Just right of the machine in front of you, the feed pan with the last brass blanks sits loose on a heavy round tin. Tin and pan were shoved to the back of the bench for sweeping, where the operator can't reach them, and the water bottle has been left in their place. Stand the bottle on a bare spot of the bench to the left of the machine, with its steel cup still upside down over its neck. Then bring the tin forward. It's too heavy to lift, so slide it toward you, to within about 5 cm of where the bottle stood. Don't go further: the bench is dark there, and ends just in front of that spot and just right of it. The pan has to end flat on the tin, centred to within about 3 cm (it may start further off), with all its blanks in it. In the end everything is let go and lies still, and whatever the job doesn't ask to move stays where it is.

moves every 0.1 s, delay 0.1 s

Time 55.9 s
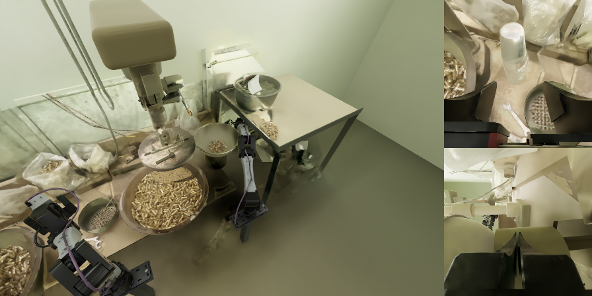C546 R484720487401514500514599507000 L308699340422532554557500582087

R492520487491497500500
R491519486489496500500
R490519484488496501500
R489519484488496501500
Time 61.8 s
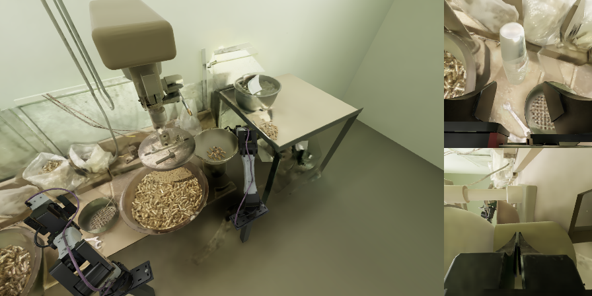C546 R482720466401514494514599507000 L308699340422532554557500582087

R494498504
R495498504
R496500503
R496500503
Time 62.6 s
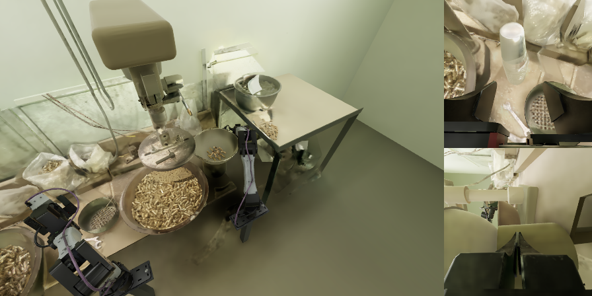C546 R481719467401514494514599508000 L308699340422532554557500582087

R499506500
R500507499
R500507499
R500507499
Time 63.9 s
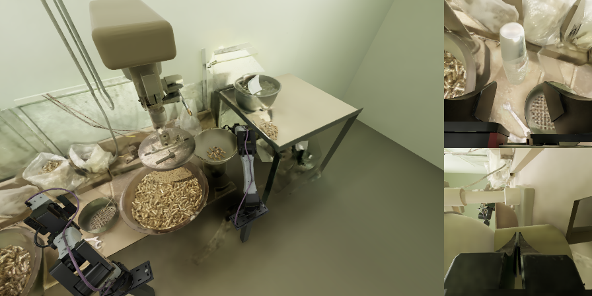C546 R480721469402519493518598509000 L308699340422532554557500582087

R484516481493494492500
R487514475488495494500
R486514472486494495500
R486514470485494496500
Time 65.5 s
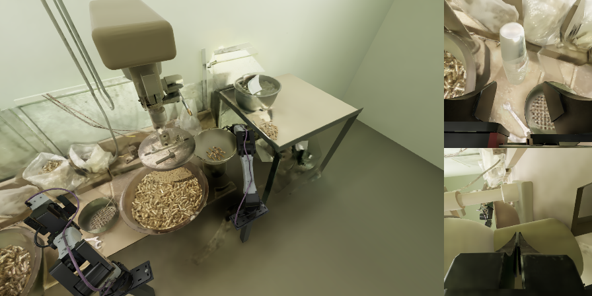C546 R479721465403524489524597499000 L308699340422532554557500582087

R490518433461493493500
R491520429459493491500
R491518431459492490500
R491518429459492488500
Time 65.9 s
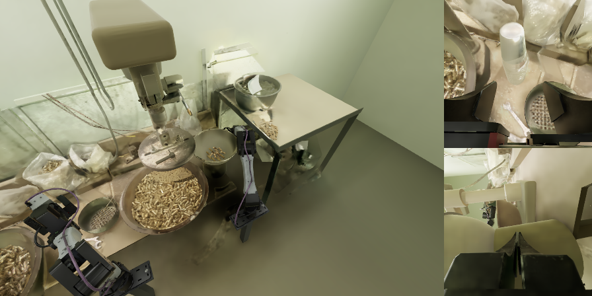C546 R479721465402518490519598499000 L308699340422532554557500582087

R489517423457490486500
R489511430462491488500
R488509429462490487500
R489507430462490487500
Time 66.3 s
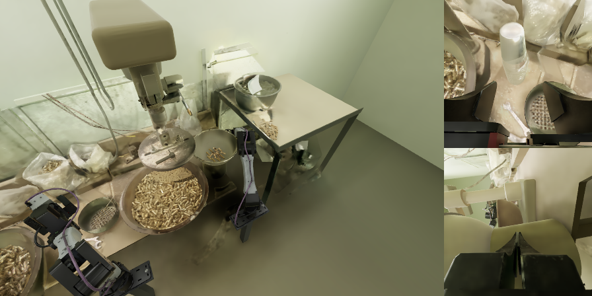C546 R480723463402517490517598494000 L308699340422532554557500582087

R489507429463490486500
R490505428463490486500
R491505427463490486500
R489504424462489484500
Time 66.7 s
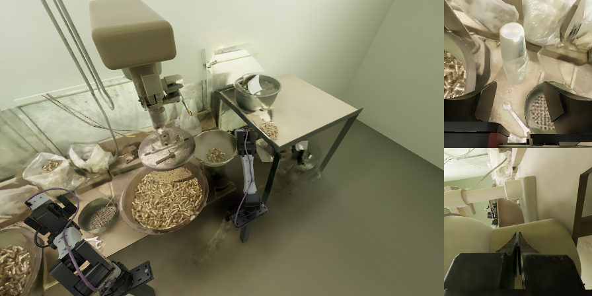C546 R480724461402515490516598490000 L308699340422532554557500582087

R491499429465489485500
R488497427463488484500
R492493425465489485500
R493492425464490486500
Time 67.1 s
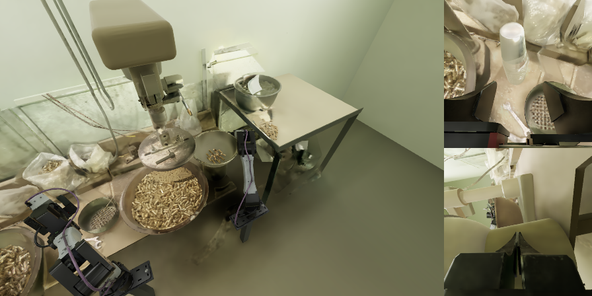C546 R480725459402517489518598490000 L308699340422532554557500582087

R493491429464491487500
R492490426462491488500
R494488429464491488500
R496487428463492488500
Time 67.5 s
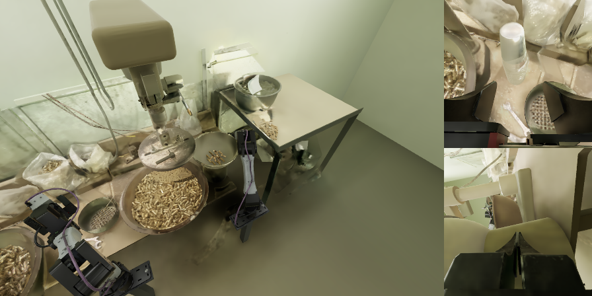C546 R481726455403519488520597488000 L308699340422532554557500582087

R497487431464493489500
R497485430464492489500
R499485430463493489500
R500485432464494490500
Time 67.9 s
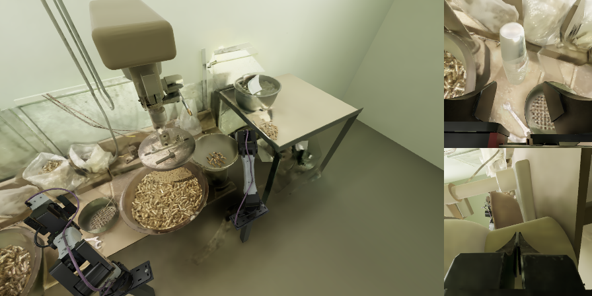C546 R481726451403520487522597486000 L308699340422532554557500582087

R502485430465494490500
R504485428464495490500
R506485430465495490500
R507485432466496490500
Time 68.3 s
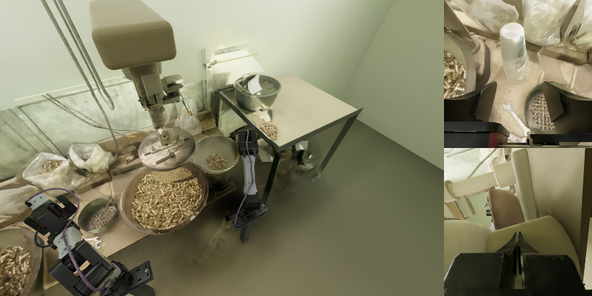C546 R482726445403520487522596481000 L308699340422532554557500582087

R507484433467496490500
R508485433468496490500
R509486433469496490500
R509487433469496491500
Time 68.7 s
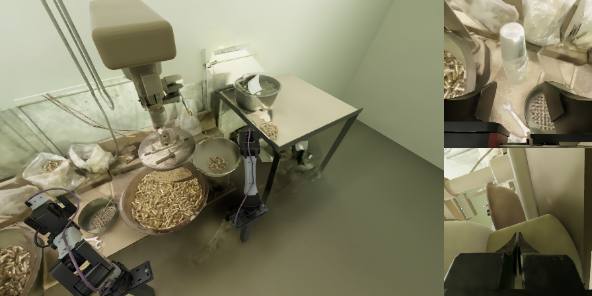C546 R485726440403521488523594477000 L308699340422532554557500582087

R508488433469496491500
R507489434469495491500
R506490436469495491500
R505490437470494491500
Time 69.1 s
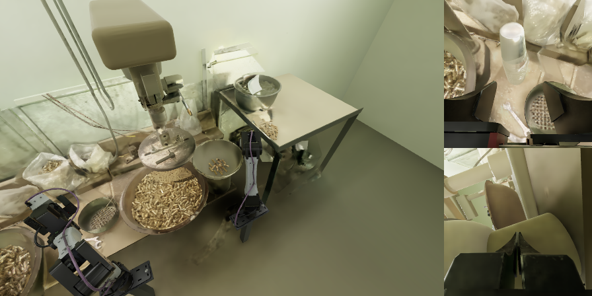C546 R487727436403521490523594475000 L308699340422532554557500582087

R505491437470494491500
R505491437470494491500
R505491437469494491500
R503491438469493491500
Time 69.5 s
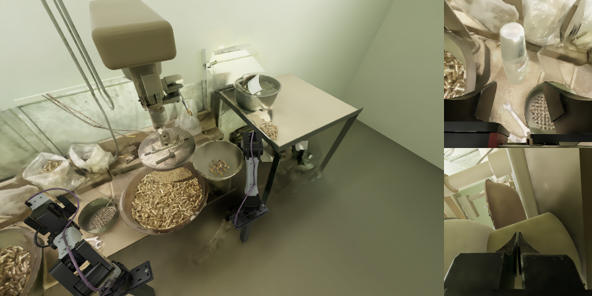C546 R489727433402521492522594474000 L308699340422532554557500582087

R502493440470493490500
R502494441470492490500
R501494441470492490500
R501494441470492490500
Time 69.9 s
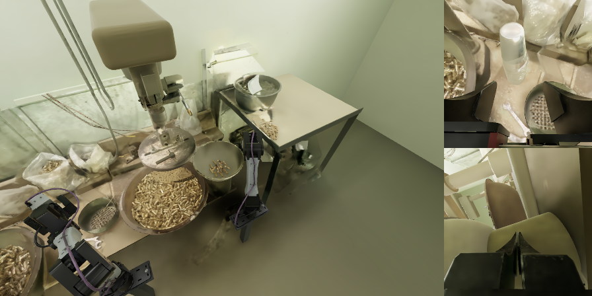C546 R489726433402520493522594474000 L308699340422532554557500582087

R501494441470492490500
R501494441470492490500
R500500500500500500500
hold
R500501498
R500502496
R500502496
R500502496
R500502496
R500502497
R500502497
R500502497
R500502497
R500502497
R500502497
R500502497
R500501497
R500501497
R500501497
R500501497
R500501497
R499500511499502499540
R498498523499504498540
R499500522501503498540
R499498528504504498540
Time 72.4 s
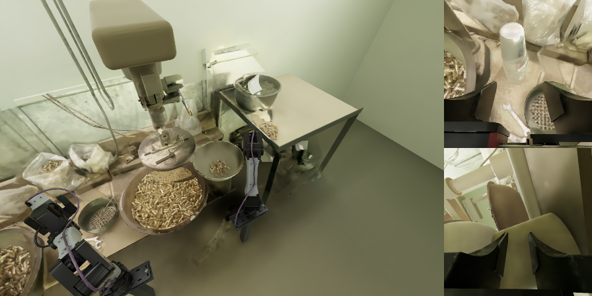C546 R489726434402521493522592469041 L308699340422532554557500582087

R500493533507505500540
R500490536509506501525
R500488535510505503508
R500486534511505503500
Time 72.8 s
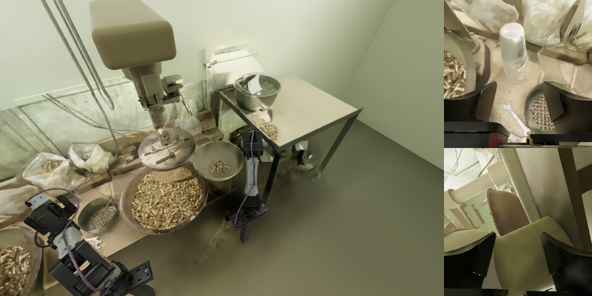C546 R489727438403525495525590464085 L308699340422532554557500582087

R500485532511504504500
R500485529511504504500
R501484528512503504500
R501484527512503504500
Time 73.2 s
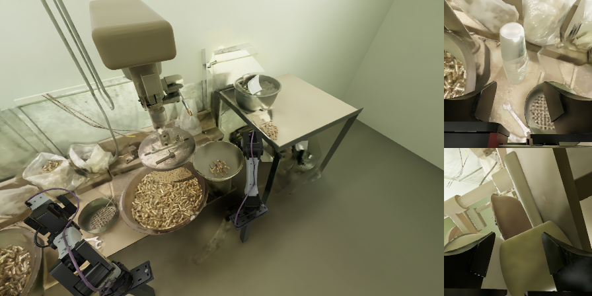C546 R488727442403526498525590463086 L308699340422532554557500582087

R501483527512503504500
R501485525512503504500
R501486522512502504500
R501486520513501504500
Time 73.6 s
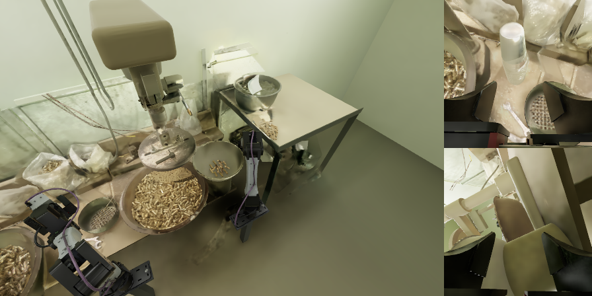C546 R488726445403526499524589462086 L308699340422532554557500582087

R501486518513501504500
R501486518513501505500
R501487517512501504500
R501487515512501504500
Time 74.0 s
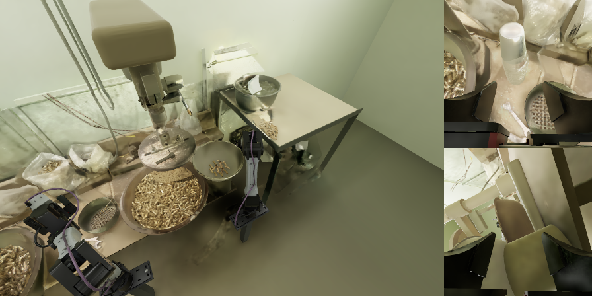C546 R488726446403526500524590463086 L308699340422532554557500582087

R501488512510501504500
R502490507507500504500
R501491504505500503500
R501493502503500502500
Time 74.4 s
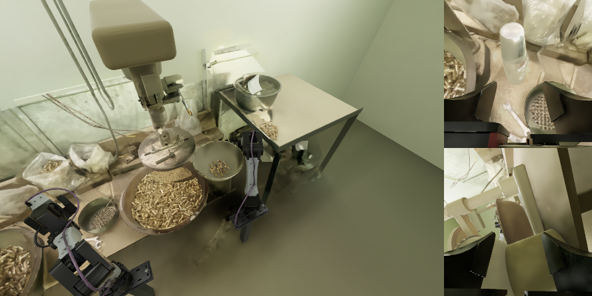C546 R488724449403523502521593470086 L308699340422532554557500582087

R501496500
R501497500
R501498499
R501498499
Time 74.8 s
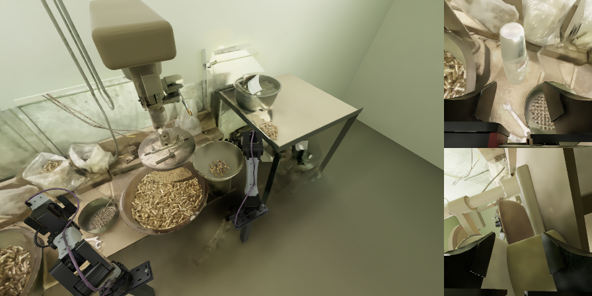C546 R488723450402522502520594471086 L308699340422532554557500582087

R501498499
hold
hold
hold
R500502499
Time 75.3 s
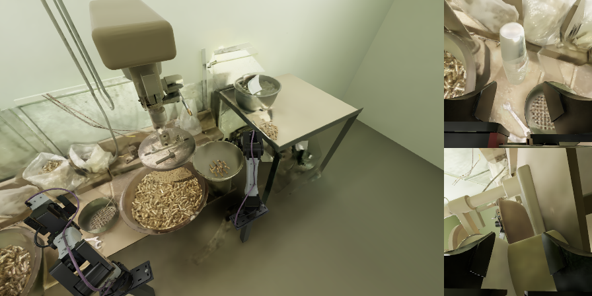C546 R488722450402522503520594472086 L308699340422532554557500582087

R500502498
R500502499
R500502499
R500502499
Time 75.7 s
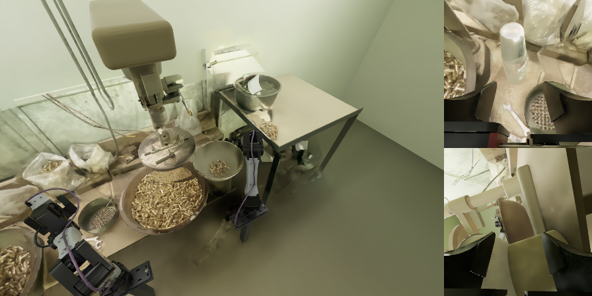C546 R488722450402522503520594472086 L308699340422532554557500582087

R500502499
R500502499
hold
hold
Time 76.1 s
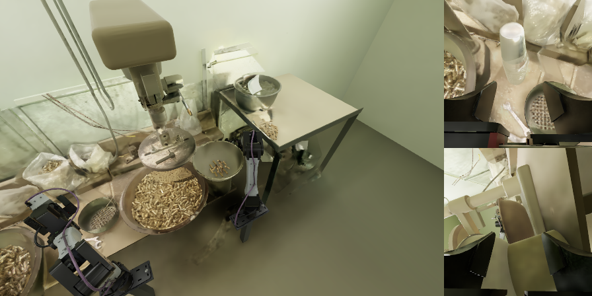C546 R488722450402522503520594472086 L308699340422532554557500582087

hold
hold
hold
hold
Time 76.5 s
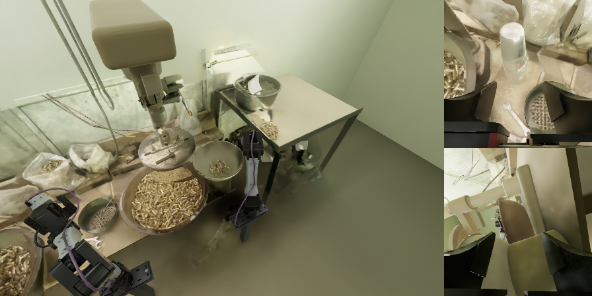C546 R488722450402522503520594472086 L308699340422532554557500582087

done
